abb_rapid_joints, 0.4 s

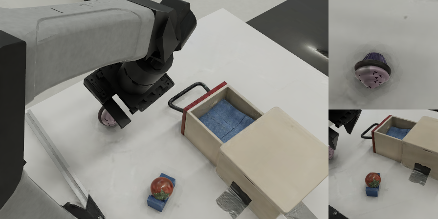R joints 23 86 58 -54 -28 -75, 232 147 95, -7 49 -87, 98 18 2, 74. Camera 65 -168 585, 35 47 -81, 81 -59 0
MoveAbsJ [23.4,86.1,58.5,-54.0,-28.3,-74.9], vmax, fine, tool0;
g_MoveTo 74.0;

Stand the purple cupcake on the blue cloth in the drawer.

MoveAbsJ [23.1,85.3,56.9,-55.1,-29.0,-75.4], vmax, fine, tool0;
